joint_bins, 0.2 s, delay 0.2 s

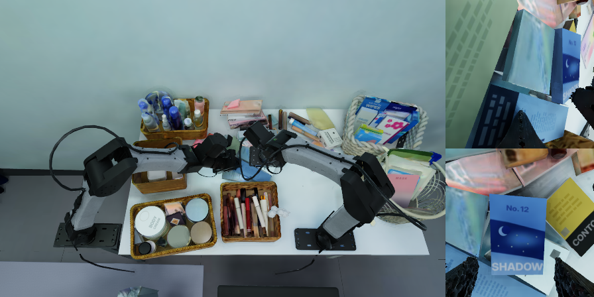R joints 44 95 62 -44 13 44, 268 -198 62, 32 -2 -95, -4 -100 1, 67. L joints -60 127 81 4 11 -67, 259 -111 33, 19 -73 -65, -5 -67 74, 0. Camera -153 -43 950, 46 -1 -89, 2 -100 2

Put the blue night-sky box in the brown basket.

128 128 128 128 128 128 184 128 128 128 128 128 128 0
